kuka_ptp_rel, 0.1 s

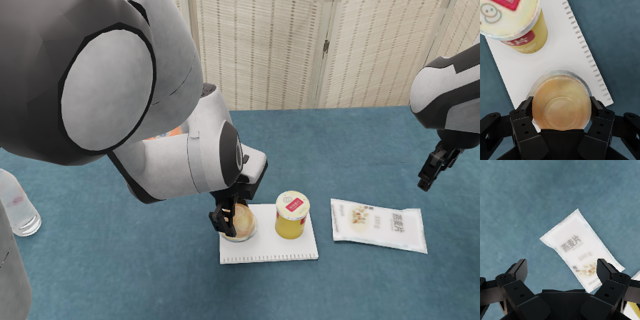R joints 22 -6 -37 -146 -6 140 81, 435 -362 173, 0 0 -100, -69 72 -1, 85. L joints -36 12 8 -146 -35 156 69, 395 34 60, -7 -20 -98, -94 34 0, 64. Camera -88 13 767, 68 2 -73, 3 -100 0

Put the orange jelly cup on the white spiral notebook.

R: GRIP(85.0)
L: PTP_REL {A1 -0.13, A2 0.51, A3 -0.12, A4 0.48, A5 -0.09, A6 0.04, A7 -0.18}
L: GRIP(23.7)
